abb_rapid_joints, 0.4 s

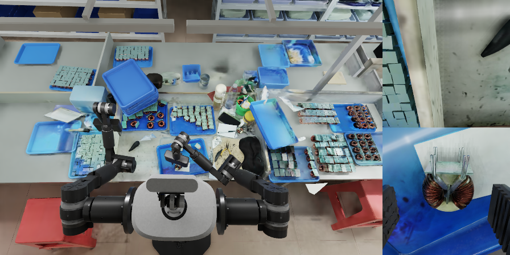R joints -60 107 41 -90 14 121 77, 325 22 58, 1 0 -100, -33 -94 0, 55. L joints -124 -99 96 -109 7 145 -3, 483 427 167, -3 -1 -100, -3 -100 1, 80. Camera -107 -45 1378, 47 -1 -88, 1 -100 2
T_ROB_R: MoveAbsJ [-59.7,107.1,41.2,-90.1,14.3,121.3,76.8], vmax, fine, tool0;
T_ROB_R: g_MoveTo 55.0;
T_ROB_L: MoveAbsJ [-123.9,-99.3,95.9,-109.1,6.9,145.3,-2.7], vmax, fine, tool0;
T_ROB_L: g_MoveTo 80.0;

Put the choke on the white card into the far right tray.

T_ROB_R: MoveAbsJ [-60.3,105.1,38.6,-87.8,16.0,116.9,79.0], vmax, fine, tool0;
T_ROB_R: g_MoveTo 55.5;
